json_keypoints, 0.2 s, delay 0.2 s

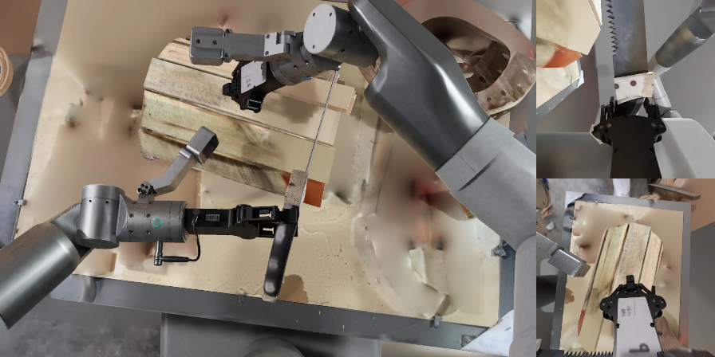R 463 74 219, 1 58 -81, 100 1 1, 0. L 259 -11 273, 0 -100 6, 14 6 99, 62. Camera 152 11 1132, 19 0 -98, 3 -100 0
{"right": {"points": [461.9, 4.4, 316.3, 452.6, 74.4, 218.8, 472.6, 74.5, 219.1]}, "left": {"points": [258.3, 108.9, 266.3, 264.2, -8.5, 313.9, 253.0, -13.4, 233.0]}}

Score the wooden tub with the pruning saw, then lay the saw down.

{"right": {"points": [459.6, 2.8, 310.3, 449.3, 71.7, 212.0, 469.3, 71.7, 212.0]}, "left": {"points": [220.4, 138.6, 276.5, 213.4, 19.4, 297.7, 208.3, 18.6, 264.4]}}
